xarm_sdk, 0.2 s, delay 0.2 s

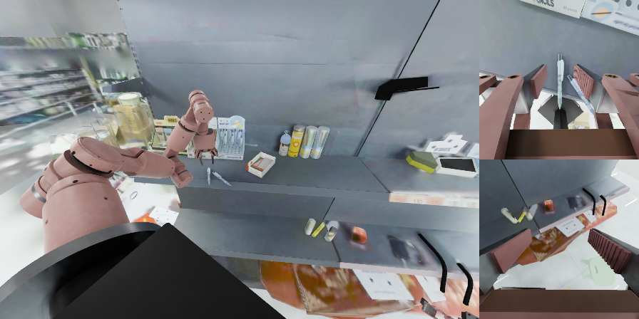R 566 -443 -216, 72 3 -69, 1 -100 -3, 81. L 480 520 64, 18 19 -97, 72 -69 -1, 43. Base. Head 34 34. Camera 48 29 529, 67 47 -58, 57 -82 0
right.set_servo_cartesian([566.2, -443.2, -215.7, -177.9, -46.0, -0.8])
right.set_gripper_position(850)
left.set_servo_cartesian([480.3, 520.3, 63.9, -179.6, -15.2, 46.3])
left.set_gripper_position(446)
base.move(0.0, 0.0, 0.0)
head.move(34.4, 34.3)

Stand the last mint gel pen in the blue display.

right.set_servo_cartesian([566.3, -443.3, -215.6, -177.9, -46.0, -0.8])
left.set_servo_cartesian([487.6, 521.6, 34.3, -179.4, -4.1, 46.0])
left.set_gripper_position(294)
head.move(34.3, 34.3)
